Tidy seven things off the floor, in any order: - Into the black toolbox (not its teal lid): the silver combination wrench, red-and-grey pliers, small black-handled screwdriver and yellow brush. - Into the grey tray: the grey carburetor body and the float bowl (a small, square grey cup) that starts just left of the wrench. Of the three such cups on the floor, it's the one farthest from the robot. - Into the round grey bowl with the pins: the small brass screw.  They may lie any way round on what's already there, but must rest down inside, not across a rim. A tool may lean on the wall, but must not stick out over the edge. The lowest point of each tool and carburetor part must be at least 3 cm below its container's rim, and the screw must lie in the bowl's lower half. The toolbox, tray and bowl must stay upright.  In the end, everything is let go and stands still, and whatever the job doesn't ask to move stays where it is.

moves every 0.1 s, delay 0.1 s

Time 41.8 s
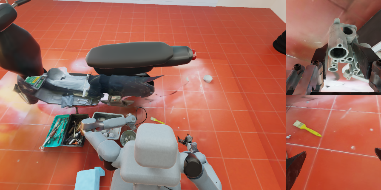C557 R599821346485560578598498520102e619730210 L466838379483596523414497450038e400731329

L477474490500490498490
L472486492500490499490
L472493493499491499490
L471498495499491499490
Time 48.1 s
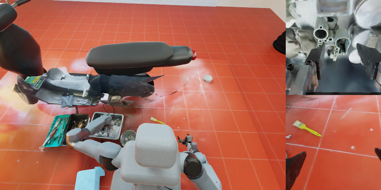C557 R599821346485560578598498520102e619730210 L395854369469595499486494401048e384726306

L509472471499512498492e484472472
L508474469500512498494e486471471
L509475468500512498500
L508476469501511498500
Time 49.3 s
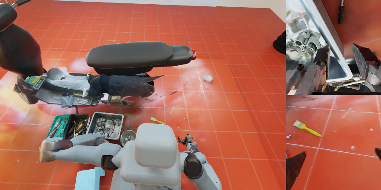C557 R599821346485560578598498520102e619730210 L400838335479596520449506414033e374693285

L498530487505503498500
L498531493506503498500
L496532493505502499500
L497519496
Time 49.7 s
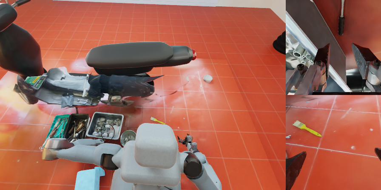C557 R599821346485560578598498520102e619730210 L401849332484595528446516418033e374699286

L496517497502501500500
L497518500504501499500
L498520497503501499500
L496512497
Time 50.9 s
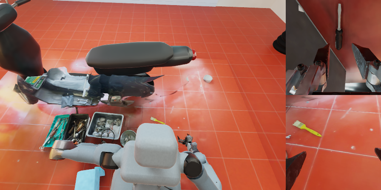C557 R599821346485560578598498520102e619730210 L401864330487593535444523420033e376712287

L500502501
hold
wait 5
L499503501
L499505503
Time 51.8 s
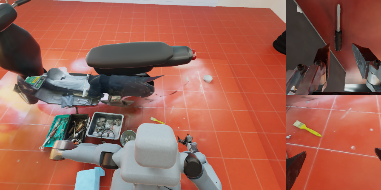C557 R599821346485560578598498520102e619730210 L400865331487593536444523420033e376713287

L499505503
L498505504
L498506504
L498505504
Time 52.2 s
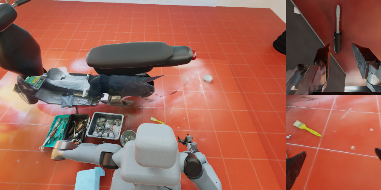C557 R599821346485560578598498520102e619730210 L400868331487593535444523420033e376715287

L498505504
L498506505
L498505505
L498505505
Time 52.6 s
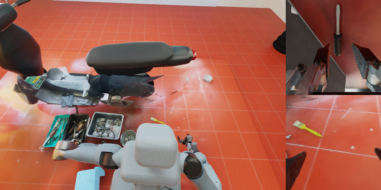C557 R599821346485560578598498520102e619730210 L400870332487593535444522420033e377717288

L498505505
L499505505
L498505505
L498506505
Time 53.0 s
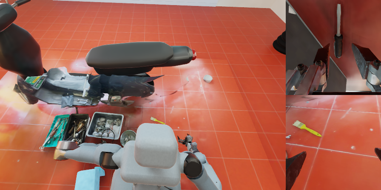C557 R599821346485560578598498520102e619730210 L399872333487593535444522420033e378719288

L498506505e502507495
L498506505e502507494
L498504501
L498504500
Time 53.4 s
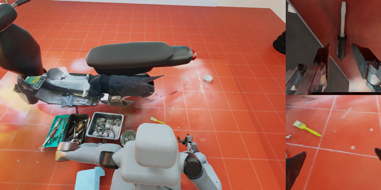C557 R599821346485560578598498520102e619730210 L399874335487592536444523421033e378722287

L498505502
L498505502
L499503502
L499502502
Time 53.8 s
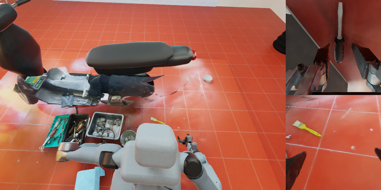C557 R599821346485560578598498520102e619730210 L398876335487593535444523420033e379723287

L500502503
L499502503
L500502503
L499502503
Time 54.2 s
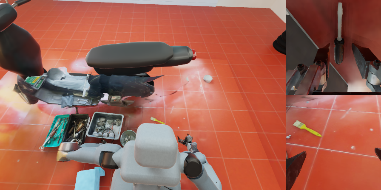C557 R599821346485560578598498520102e619730210 L398877335487593535444522420033e379724287

L500501503
L499501503
L500502503
L500502504
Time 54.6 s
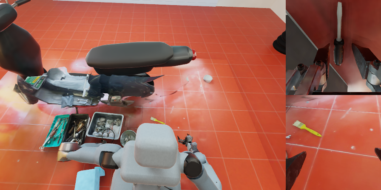C557 R599821346485560578598498520102e619730210 L398878336487593535444522420033e379725287

L500502504
L500500500
L500500500
hold
hold
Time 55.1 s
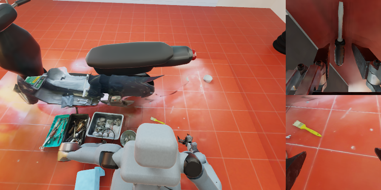C557 R599821346485560578598498520102e619730210 L398878336487593536444523420033e379725287

hold
hold
L499501502500500500487
L499503504500500500487
L500502504500499500471
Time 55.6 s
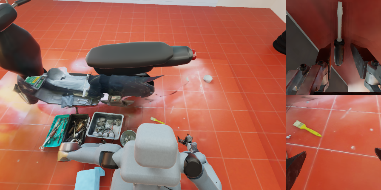C557 R599821346485560578598498520102e619730210 L398879336487593535444523420026e379725287

L501501503500499500478
L501500502500500500487
L501500501500500500487
L501500501500500500487
L498491500
L495482498
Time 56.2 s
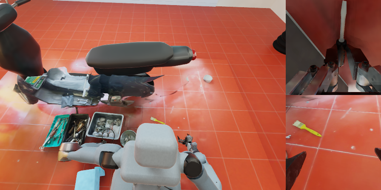C557 R599821346485560578598498520102e619730210 L398879337487593535444523420014e379724287

L488465495
L486453492
L492468494
L502490497
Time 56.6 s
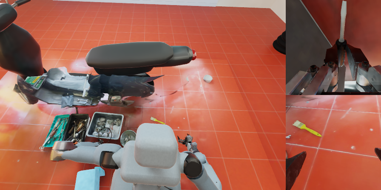C557 R599821346485560578598498520102e619730210 L392865335486592535444522420014e376713286

L506500498
hold
hold
hold
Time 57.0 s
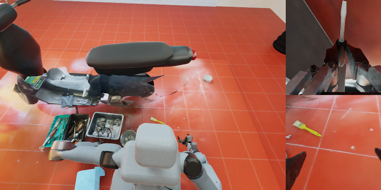C557 R599821346485560578598498520102e619730210 L393864335487593535444523420014e375710286

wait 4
L501490496
L503480492
L499467488501500503490
L496460485502500505490
L486464488502501507490
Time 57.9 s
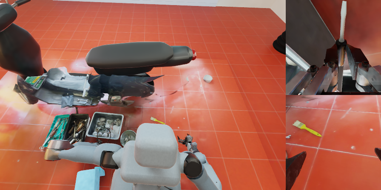C557 R599821346485560578598498520102e619730210 L391854332483591537444522420014e374702286

L478470493502502508490
L471479499502503508490
L469485502501503508490
L468490504501504508490
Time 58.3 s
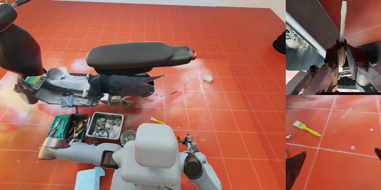C557 R599821346485560578598498520102e619730210 L382843330475588541439519423014e374692286

L466491505500504509490
L465494505499505509490
L465495507499506508490
L465496508498507507490
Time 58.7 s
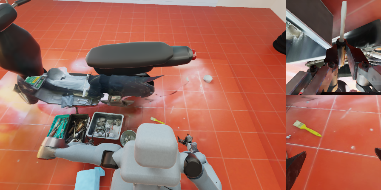C557 R599821346485560578598498520102e619730210 L370841333468584543432511427014e374689286

L464497507497507507490
L464497508496508507490
L464497508495509507490
L464496508494510506490
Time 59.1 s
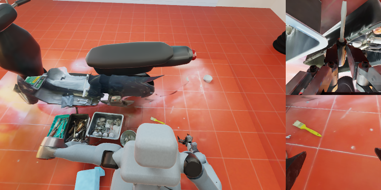C557 R599821346485560578598498520102e619730210 L357840335466583543424502436014e374688286

L464497508493511505490
L463498510493512504490
L463499510493513504490
L462501510493513504490
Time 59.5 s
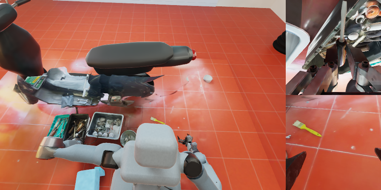C557 R599821346485560578598498520102e619730210 L344840337468586540414491450014e374688286

L464504510493514503490
L465509510493514502490
L465511510493514502490
L469516509493514502490
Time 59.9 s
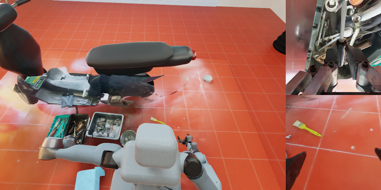C557 R599821346485560578598498520102e619730210 L332843340475590536405485472014e374693286

L471519508494513502490
L478522506495511501490
L483519505496509501490
L487516504498507501490
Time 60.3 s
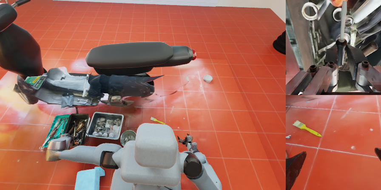C557 R599821346485560578598498520102e619730210 L324852341481593532402482492014e375706286

L490508504499504501490e503519497
L494507502499502501490e503515496
L496508501500501500490
L498510499499502500490
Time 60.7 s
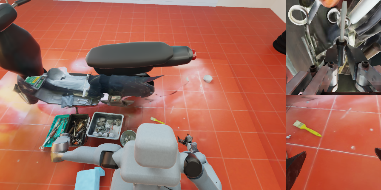C557 R599821346485560578598498520102e619730210 L322856343482593532402481499014e376714286

L498508500
L497506502500501501490
L498507501500502500490
L499508501
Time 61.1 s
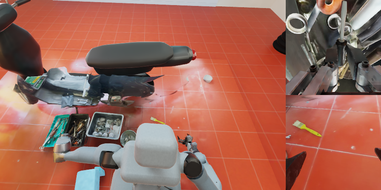C557 R599821346485560578598498520102e619730210 L321860342483594531402482502014e377718286

L497505501499501501490
L498502501
L499500502
hold
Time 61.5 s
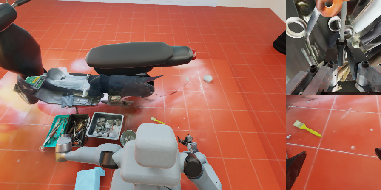C557 R599821346485560578598498520102e619730210 L321861342483594531402481503014e378720287

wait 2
L500501500500500500516
L500500500500500500516
L500500500500500500513
hold
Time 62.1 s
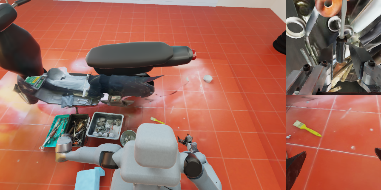C557 R599821346485560578598498520102e619730210 L321861342483594530402481503026e378721287

hold
hold
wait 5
L500489500
L500478500
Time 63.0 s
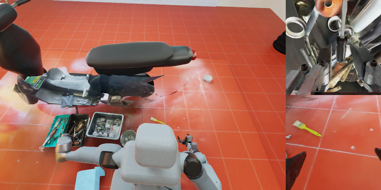C557 R599821346485560578598498520102e619730210 L321861343483594531402481503028e378719286

L504468498501494496500
L512465497502489492500
L523471494502487491500
L530479492501486491500
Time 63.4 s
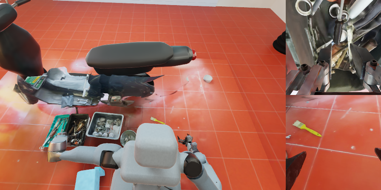C557 R599821346485560578598498520102e619730210 L323848343485594531401487491028e375706286

L537491489501486489500
L538497488501486489500
L535502488500485490500
L534503490500485490500
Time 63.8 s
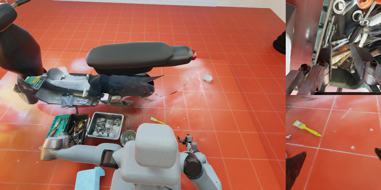C557 R599821346485560578598498520102e619730210 L336843340492595531405502469028e374694286

L533506490501485490500
L531507489500485490500
L530509489500485490500
L528508491500485490500
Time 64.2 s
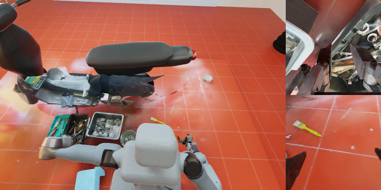C557 R599821346485560578598498520102e619730210 L350844338499595531417517446028e374691286

L527509491500484490500
L527509492499484490500
L528509491499485489491
L528509491499485489491
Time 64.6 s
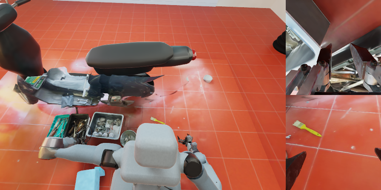C557 R599821346485560578598498520102e619730210 L359846336504595531433526430027e374691286

L527510491499485490493
L527510491499484490500
L528510491498484490500
L527509491498485490500
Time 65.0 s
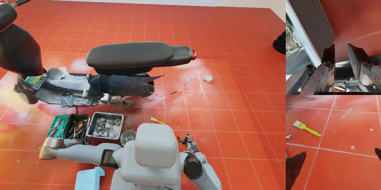C557 R599821346485560578598498520102e619730210 L369849334510594532455533417019e374693286

L528509492498485489500
L527509491498485489500
L527509491498485490500
L528510490497484490500
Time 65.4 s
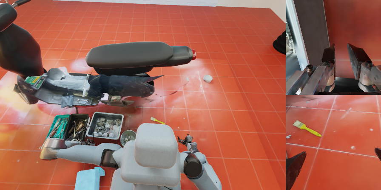C557 R599821346485560578598498520102e619730210 L379852332517593533480536409019e374695286

L530510490497484489500
L530509491497485489500
L529510490496485490500
L530510491496485490500
